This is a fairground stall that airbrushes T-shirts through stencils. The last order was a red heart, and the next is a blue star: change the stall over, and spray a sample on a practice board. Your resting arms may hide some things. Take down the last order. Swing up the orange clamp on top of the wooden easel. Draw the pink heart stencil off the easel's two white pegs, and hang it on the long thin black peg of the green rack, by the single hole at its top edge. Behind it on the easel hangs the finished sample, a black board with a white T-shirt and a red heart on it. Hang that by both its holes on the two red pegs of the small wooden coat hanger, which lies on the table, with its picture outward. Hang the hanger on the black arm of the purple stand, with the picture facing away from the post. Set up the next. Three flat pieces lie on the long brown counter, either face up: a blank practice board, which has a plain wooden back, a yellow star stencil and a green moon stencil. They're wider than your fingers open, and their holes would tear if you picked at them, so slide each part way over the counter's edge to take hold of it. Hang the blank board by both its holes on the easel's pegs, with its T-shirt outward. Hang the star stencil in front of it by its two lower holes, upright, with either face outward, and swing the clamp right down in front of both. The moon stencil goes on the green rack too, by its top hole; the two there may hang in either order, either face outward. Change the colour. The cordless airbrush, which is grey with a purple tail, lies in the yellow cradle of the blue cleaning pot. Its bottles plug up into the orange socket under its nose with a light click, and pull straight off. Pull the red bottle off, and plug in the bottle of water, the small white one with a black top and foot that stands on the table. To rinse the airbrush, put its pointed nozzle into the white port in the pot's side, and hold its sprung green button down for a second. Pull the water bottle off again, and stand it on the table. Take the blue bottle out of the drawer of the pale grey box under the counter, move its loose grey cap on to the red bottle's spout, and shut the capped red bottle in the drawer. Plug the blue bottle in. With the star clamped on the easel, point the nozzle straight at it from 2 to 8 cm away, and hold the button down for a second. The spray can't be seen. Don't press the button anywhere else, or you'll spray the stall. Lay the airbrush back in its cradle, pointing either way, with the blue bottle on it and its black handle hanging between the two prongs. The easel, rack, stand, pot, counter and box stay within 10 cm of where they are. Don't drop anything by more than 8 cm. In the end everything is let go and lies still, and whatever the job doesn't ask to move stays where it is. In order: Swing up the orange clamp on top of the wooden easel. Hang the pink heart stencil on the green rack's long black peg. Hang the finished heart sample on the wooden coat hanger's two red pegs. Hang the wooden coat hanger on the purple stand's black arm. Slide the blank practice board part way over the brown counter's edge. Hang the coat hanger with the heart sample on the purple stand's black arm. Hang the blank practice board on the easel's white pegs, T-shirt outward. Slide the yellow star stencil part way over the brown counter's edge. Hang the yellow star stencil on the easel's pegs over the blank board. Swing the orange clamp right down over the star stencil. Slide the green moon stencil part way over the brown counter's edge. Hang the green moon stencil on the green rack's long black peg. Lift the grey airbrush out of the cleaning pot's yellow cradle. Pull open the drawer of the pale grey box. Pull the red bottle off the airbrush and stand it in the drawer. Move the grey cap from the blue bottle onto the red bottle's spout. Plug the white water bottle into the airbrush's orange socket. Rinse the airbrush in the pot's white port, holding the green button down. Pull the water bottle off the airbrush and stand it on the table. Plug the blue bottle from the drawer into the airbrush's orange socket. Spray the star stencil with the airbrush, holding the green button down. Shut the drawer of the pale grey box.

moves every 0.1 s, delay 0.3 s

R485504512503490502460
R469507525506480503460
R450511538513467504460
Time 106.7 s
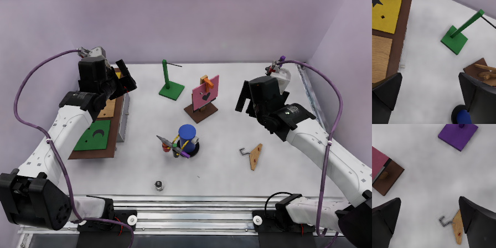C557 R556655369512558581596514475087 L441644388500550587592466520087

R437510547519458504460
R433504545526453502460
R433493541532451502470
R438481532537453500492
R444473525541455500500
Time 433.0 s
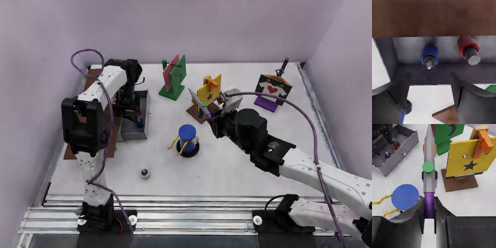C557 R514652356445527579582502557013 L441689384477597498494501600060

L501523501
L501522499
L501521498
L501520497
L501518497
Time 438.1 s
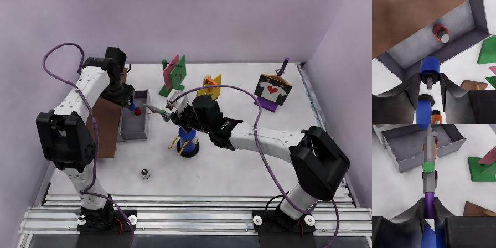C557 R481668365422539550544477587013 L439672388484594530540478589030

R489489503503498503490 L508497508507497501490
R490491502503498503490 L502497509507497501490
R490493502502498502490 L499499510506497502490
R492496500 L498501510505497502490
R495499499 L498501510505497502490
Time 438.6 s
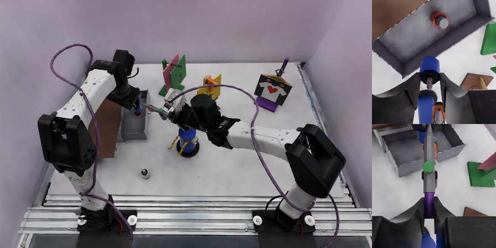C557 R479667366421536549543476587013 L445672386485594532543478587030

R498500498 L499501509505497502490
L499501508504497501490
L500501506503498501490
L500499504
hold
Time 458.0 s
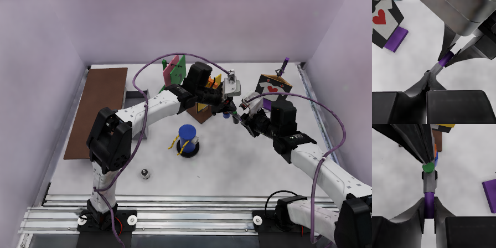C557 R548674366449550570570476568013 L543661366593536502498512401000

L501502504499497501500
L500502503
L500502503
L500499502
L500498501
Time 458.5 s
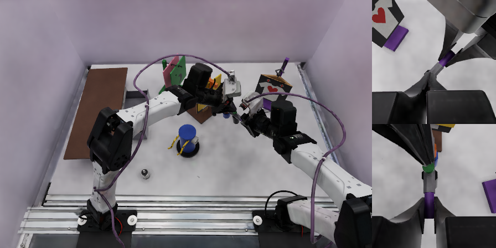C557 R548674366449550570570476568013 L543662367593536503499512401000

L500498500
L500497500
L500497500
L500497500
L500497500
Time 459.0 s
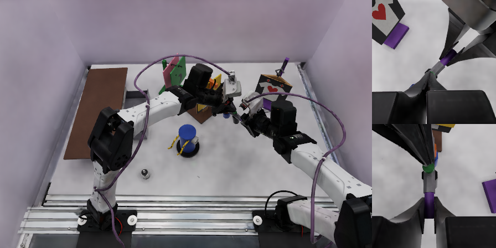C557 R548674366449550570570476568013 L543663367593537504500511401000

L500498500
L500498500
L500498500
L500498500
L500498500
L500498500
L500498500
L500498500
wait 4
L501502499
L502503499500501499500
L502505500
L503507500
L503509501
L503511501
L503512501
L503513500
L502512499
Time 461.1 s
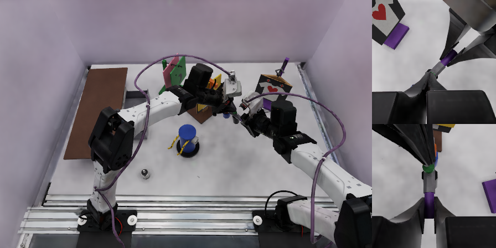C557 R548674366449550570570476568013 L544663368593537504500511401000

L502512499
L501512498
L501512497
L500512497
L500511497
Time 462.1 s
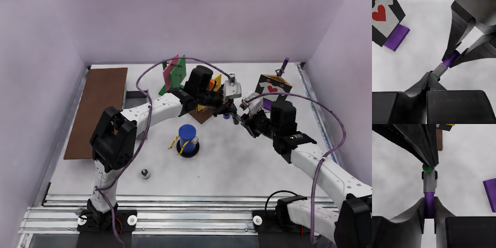C557 R548675365449551569570477568013 L544665368594535504500512401000

R499498501 L499504499
R499498502 L499504499
R499498501 L499504499
R499498501 L499504499
R499498501 L499504499
R499498501 L499504499
R499498501 L499503499
R499498501 L499503499
R500498501 L499502499
R500498501 L499502500
hold
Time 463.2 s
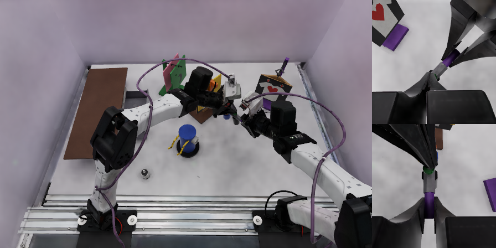C557 R548675365449551569570477568013 L545666368594535503499512401000

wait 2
L500502500
L500504499498500501500
L500504499
L500505499
R499498501 L501504500
R499498501 L501504500
R499498501 L501503500
R499498501 L500504500
R499498501 L500503500
R499497501 L501503500
R500497501 L500503500
R500498501 L500503500
R499498501 L500503500
R499497501 L500503500
R499497501 L500502500
R499497502
R499497502
R499497502
R499497502
R499497502
R499497502
R499497502
R499497502 L497482501502500499500
R499497501 L493462502504499497500
R500497502 L492463501503499498500
L491465500502499499500
L491470498
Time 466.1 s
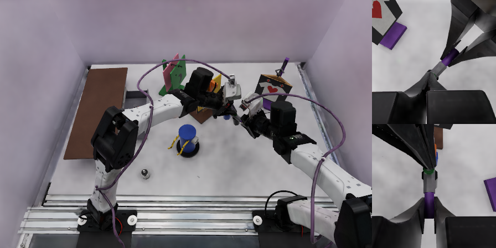C557 R548675365449551569570477568013 L545666368593536503499510400000

R501502498 L491472497502500499500
R501503498 L492473498503500498500
R501503498 L493472499503500498500
R501503498 L494472500504500497500
R501503498 L494472500504500497500
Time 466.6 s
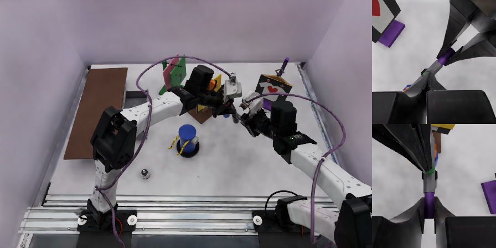C557 R548674366449549570570476568013 L544665367592539502499507400000

R501503498 L495471501505500496500
R501503498 L496472500505500496500
R501504497 L499473501506501495500
R502511494496501499490 L501474504507500494500
R503517492494501499490 L502478505506500495500
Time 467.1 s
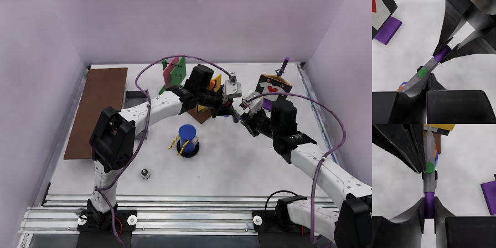C557 R547673367448548571570475567013 L542665365591541501499504400000

R502518492494501499490 L503484505505500496500
R502517493494501499490 L503490506504500497500
R502517493494501498490 L503494506503500497500
R502515493495501499490 L502496504502500498500
R502511495496501499490 L501499503
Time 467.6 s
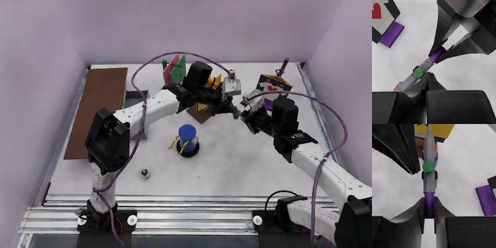C557 R547670367448546572570474567013 L542660365592539502499507400000

R502507498
R502502500 L501502500
R501499502 L501502499
L501503499
L500504499
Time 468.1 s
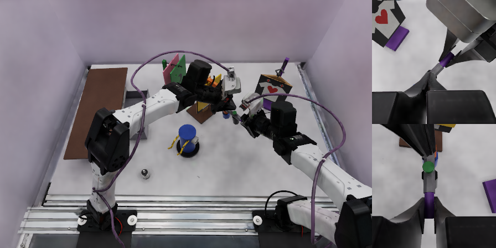C557 R548675365449550570570476568013 L542658366593536503500510401000

L500504499
L500504499
L500504499
L500504499
L500504499
L500504499
L486521497489494508500
L472537495479488515500
L454545495472480521500
L440547496468473525500
R500498501 L425535506474465528500
R500498501 L417518516482459529500
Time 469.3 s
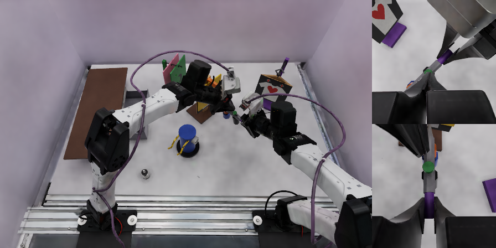C557 R548675365449550570570476567013 L540660366591540503502504400000

R500498501 L410508522491456532500
R500498501 L405508524497455534500
R500498501 L403522523498456539500
R500498501 L401535522498457542500
R494501483495498503490 L397541515498459546500
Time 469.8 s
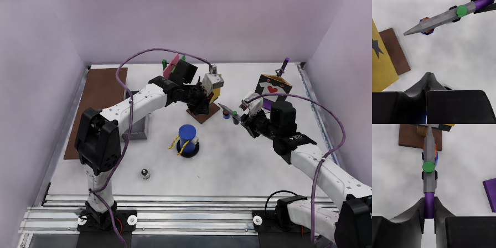C557 R548675365449550570570477567013 L517670372570568523542488410000

R488505465489495505490 L393544509498461548500
R476496448487492508490 L399544506499466550500
R466486436487488510490 L405543502499470550500
R457478433489483511490 L427532499500478541500
R454474435491481511490 L447518496501485531500
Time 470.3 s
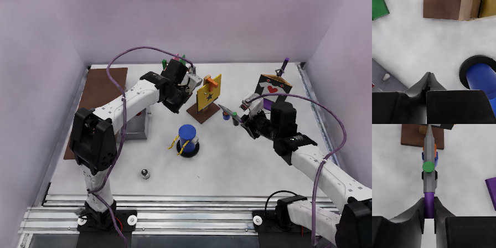C557 R547674362448551569570480568013 L487680382519588544576516437000

R456464451496484511490 L464507494501491520500
R457455465501487511490 L474503493501493514500
R457457478500493510490 L480505492499495511500
R457464488499498508490 L482506491498495509500
R447481495495504506490 L483507491498496508500
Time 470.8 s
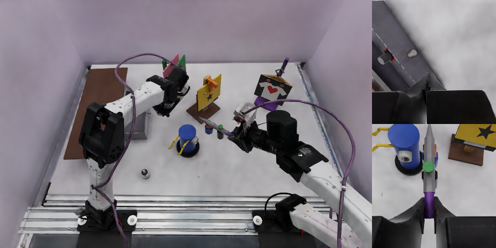C557 R530662342429545554556491582013 L469688385481587546577543452000

R439494501492509504490 L484507491498496508500
R435506500493511503490 L485507491498496507500
R436509500495513503490 L489504494498497506500
R455515499498511503490 L494501497499498503500
R470520499499509503490 L498501499
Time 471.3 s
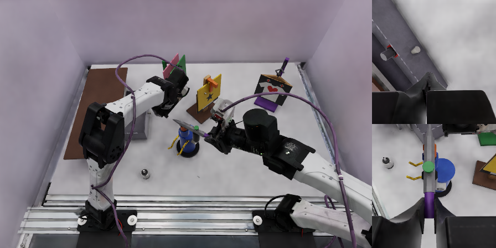C557 R507654335422543545549498587013 L466689384476586546575546454000

R486514504501508504490 L500501501
R494511506502506505490
R498509505502505503490 L501501501
R500507503501503502490 L501501501
R500504502 L502500501
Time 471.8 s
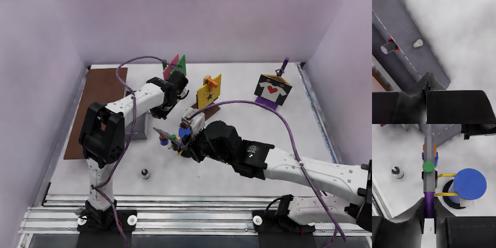C557 R492662333425546547554502584013 L464689383471585544575549455000

R501505500 L502500501
R501506500 L502500501
R502506500 L502499501
R502506500 L502499501
R501505499 L502499501
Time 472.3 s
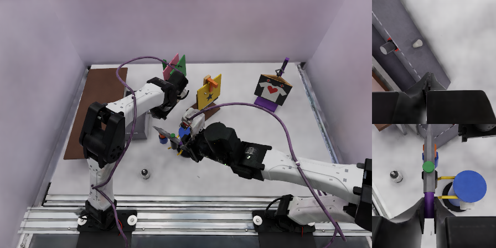C557 R491662334425544549556503583013 L464690383471585544575549455000

R500502499 L502499501
L502499501
L502499501
L502499501
L502499501
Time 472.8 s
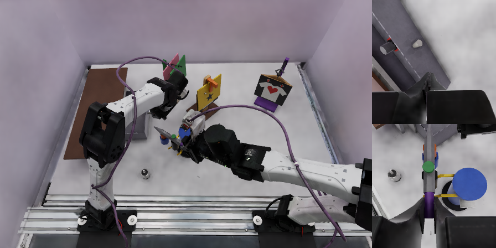C557 R491664334426544550557502582013 L464690383471585544575549455000

L502499501
L501499501
L501499501
hold
L501499501
L501499501
L500499501
R500503501501500501490 L500497506504502499500
R500505502 L500495511507504497500
R500510502 L498502510506504496500
R500513502 L495509505504503496500
R500515502 L491510500502502497500
R500516502 L491507499502502497500
R500515502 L489500499503502498500
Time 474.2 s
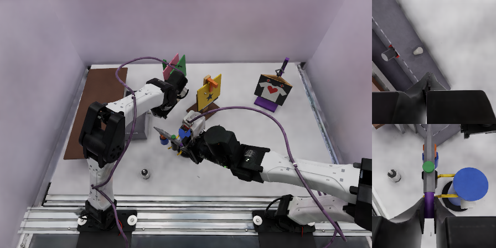C557 R491666334425543550557502582013 L464692385474584547575548455000

R499515502 L487495499503502498500
R499515502 L482491499503502498500
R499514502 L479490500503502499500
R500513502 L474491499503502499500
R500511502 L471493498503502500500
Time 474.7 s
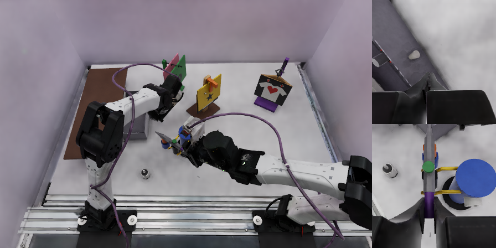C557 R491673334426545550557502582013 L460697385475585546575547453000

R499508502 L468493497503502500500
R499506502 L466494497503502501500
R500506502 L465494497503502501500
R501506501 L466493497503502502500
R501505501 L466495495501502502500
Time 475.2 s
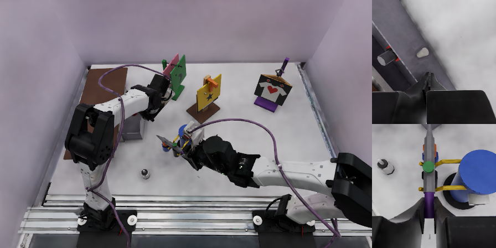C557 R491679334426544550557502582013 L451696385476585547575546454000

R501502501 L465497494500501504500
L470500492500500503500
L475502491499499503500
L481503490499499502500
L484502490499498502500
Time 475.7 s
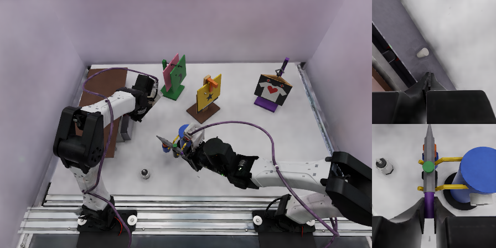C557 R491680334425543551557502582013 L438696385475585546575547454000

L488501490
L491499491
L493498493
L494497493
L494497493
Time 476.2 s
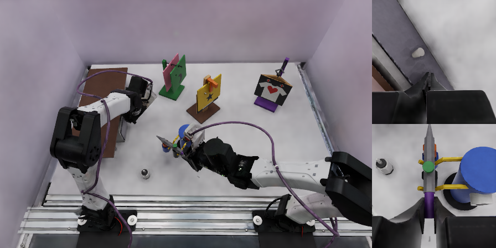C557 R491681334425543551557502582013 L433698384473586544575548454000

L494497493
L497491498503502500500
L501484505506504498500
L508489504503501500500
L513496501499498502500
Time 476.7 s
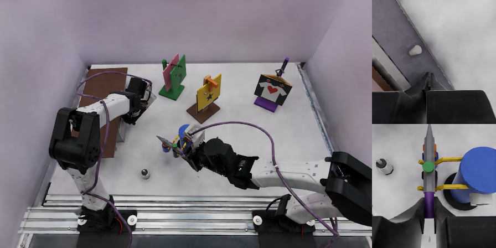C557 R491681334425543551557502582013 L432698382473586544575548454000

L519490499498497502500
L521479498499497502500
L525470498499498501540
L524466496498498500540
L518462495498498500540
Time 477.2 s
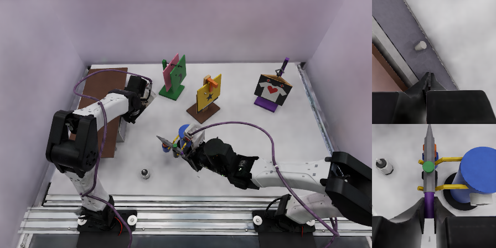C557 R491681334425543551557502582013 L434694383473584546575549455000

L512462495497498501533
L506474493496498501529
L503476492496498502518
L503479492497499501500
L504478494
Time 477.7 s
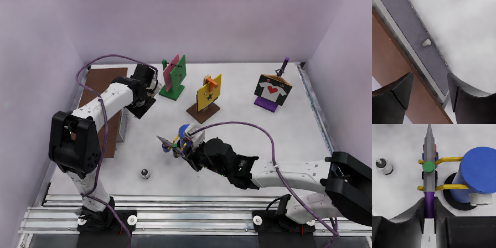C557 R491681334425543551557502582013 L441681384473584547575549455061

L505478496
L505480497
L505485497
L505486498
L506486500
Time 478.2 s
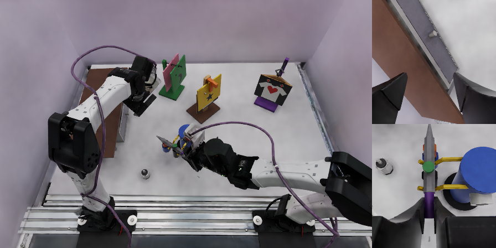C557 R491681334425543551557502582013 L440674382472585545575548454070

L506484501
L507485502
L506489501
L506494500
L506498500
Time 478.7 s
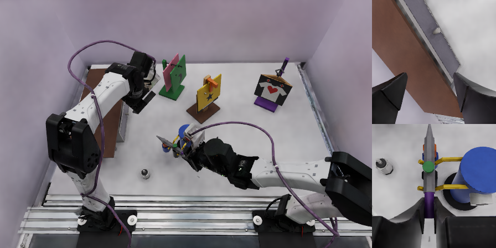C557 R491681334425543551557502582013 L440669382472585545575548454070

L506500500
L506500501
L506500501
L506501502
L504503501
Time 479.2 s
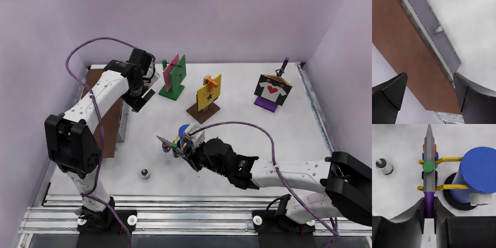C557 R491681334425543551557502582013 L440667382472585545575548454070

L502504500
L500503500
hold
hold
hold
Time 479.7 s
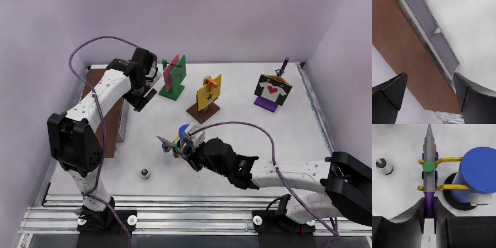C557 R491681334425543551557502582013 L442667382472585544575548455070

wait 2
R500500500499500499523
R500500500499500499523
R500500500499500499522
hold
R500503500
R500503500
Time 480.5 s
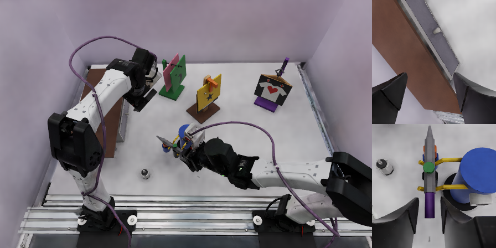C557 R491680334425542551557502582034 L442667382472585544575548455070

R500503500
R506501493
R512499486498499498500
R518497482
R521497481
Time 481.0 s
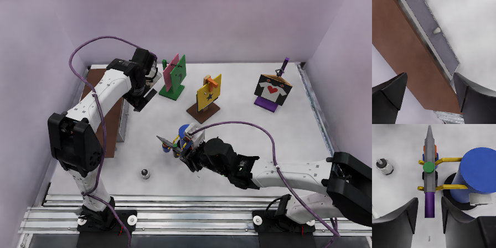C557 R491680334425543551557502582035 L442667382472585544575548455070

R521498482
R521500485498500497500
R519498488498501496534
R517495489498501495534
R513488491497501495526
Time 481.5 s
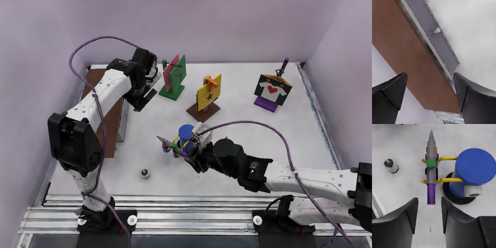C557 R496673331424540551556503583035 L442667382472585544575548455070

R508479493497501495500
R502473497499501498500
R500476498
R501491497
R502502497498500497500
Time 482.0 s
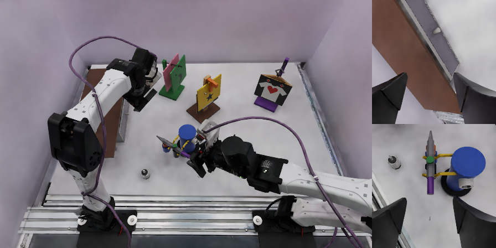C557 R500665328424541550556502583069 L442667382472585544575548455070

R502507497499500497500
R501506497
R500505498
R500504498
R500504498
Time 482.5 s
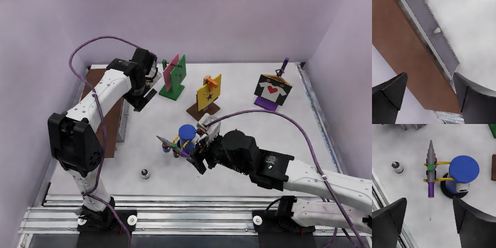C557 R500660328424542551556502582069 L442667382472585544575548455070

R500504499
R500504499
R501504500
R500503500
R500504500
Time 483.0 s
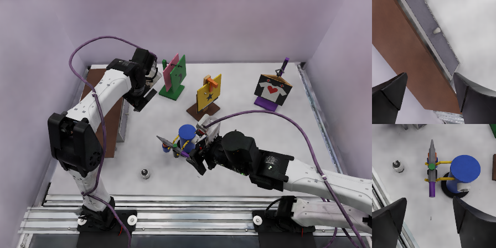C557 R500660328424542550556502583069 L442667382472585544575548455070

R500504500
R500504500
R500503500
R500502500
hold
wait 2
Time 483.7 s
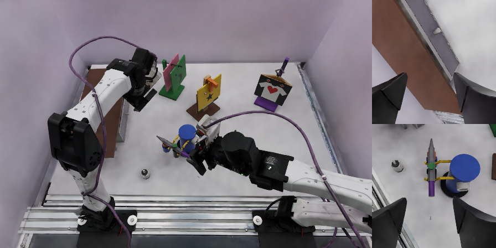C557 R500660328425542551557502582069 L442667382472585544575548455070

hold
hold
hold
hold
hold
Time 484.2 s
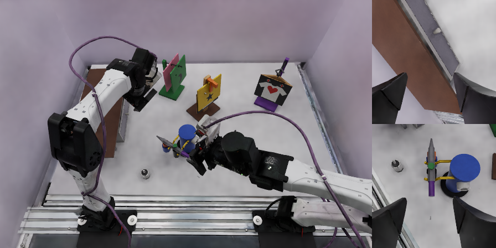C557 R500660328425542551557502582069 L442667382472585544575548455070

hold
hold
hold
hold
hold
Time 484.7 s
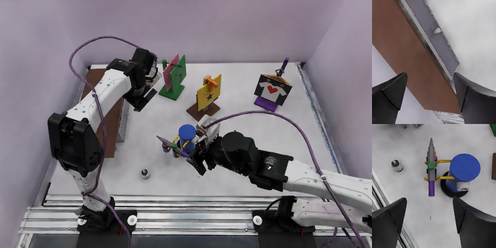C557 R500661328425543551557502582069 L442667382472585544575548455070

done
